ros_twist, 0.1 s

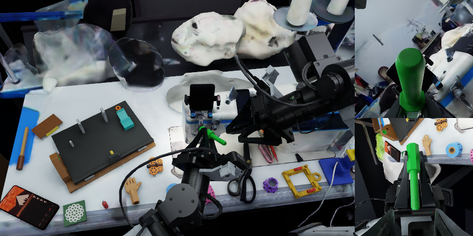R 199 -52 334, 11 71 -69, -16 -67 -72, 38. L 236 2 275, 92 -37 15, -14 -66 -74, 17. Camera -95 109 820, 58 -7 -81, -13 -99 0

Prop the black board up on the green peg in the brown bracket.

right_twist: {linear: {x: 0.005, y: 0.025, z: -0.025}, angular: {x: -0.01, y: -0.02, z: -0.03}}
right_gripper: {position: 0.038}
left_twist: {linear: {x: 0.004, y: 0.007, z: 0.006}, angular: {x: -0.02, y: 0.00, z: 0.06}}
left_gripper: {position: 0.000}
